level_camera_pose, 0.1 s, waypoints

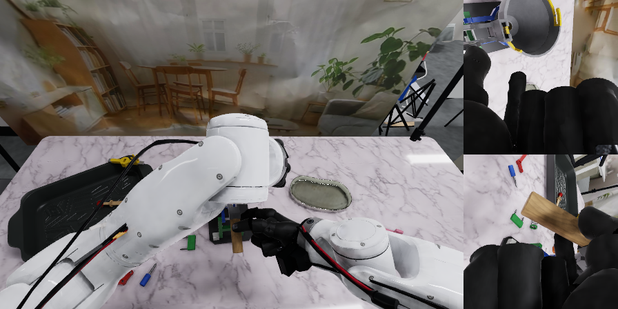R 12 486 249, -98 -12 13, 5 -89 -45, 19, tips -14 -133 185, 0 -163 192, -24 -135 99, -2 -129 88, 10 -129 84. L 37 430 316, -41 91 5, 62 23 75, 31, tips -17 135 199, -4 170 190, -23 135 90, -9 132 79, 7 126 76. Camera 705, 0 73 68, 100 -1 0
R503621312402488513505411455019t500500500i500500500m500500500r500500500l500500500 L509608329459591505562523575031t500500500i500500500m500500500r500500500l500500500

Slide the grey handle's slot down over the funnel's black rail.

R503623312402488513505411455000 L509608329459591505562524575034t502501499i501498499
